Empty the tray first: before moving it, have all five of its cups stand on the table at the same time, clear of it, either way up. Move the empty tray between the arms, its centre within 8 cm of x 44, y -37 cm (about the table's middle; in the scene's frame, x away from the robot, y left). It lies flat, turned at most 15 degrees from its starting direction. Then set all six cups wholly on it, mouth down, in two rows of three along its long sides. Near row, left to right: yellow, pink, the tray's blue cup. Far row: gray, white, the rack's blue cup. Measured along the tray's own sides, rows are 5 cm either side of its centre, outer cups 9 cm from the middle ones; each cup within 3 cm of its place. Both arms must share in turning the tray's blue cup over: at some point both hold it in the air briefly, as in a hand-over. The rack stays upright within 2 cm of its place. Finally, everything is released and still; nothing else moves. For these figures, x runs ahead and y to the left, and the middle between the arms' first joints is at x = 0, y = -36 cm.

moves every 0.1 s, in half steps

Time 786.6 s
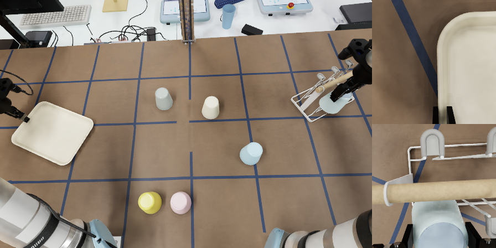C566 R626662345499600500591501542061 L307695346500600500593500462010

R498448499 L515492497
R498448499 L515494497
R498446499 L515494497
R498446499 L515496497500498500490
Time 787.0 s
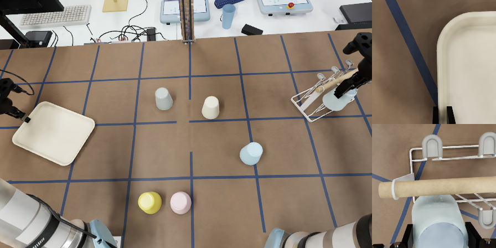C566 R626656345499600500591501542061 L309695345500600500593500462010

R500452500 L514496499
R499452502 L514496499
R497452501 L515496497
R497450501 L515496497
